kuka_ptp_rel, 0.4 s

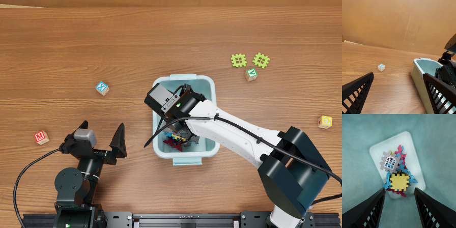R joints 49 107 77 -54 10 67, 266 5 87, 20 -4 -98, -32 -95 -3, 56. L joints 0 1 1 -7 9 -11, 239 215 181, 98 -18 -13, -15 -97 21, 98. Camera 13 33 896, 34 1 -94, 0 -100 -1

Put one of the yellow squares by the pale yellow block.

R: PTP_REL {A1 -0.08, A2 -0.05, A3 0.01, A4 -0.03, A5 -0.02, A6 -0.03}
R: GRIP(55.2)
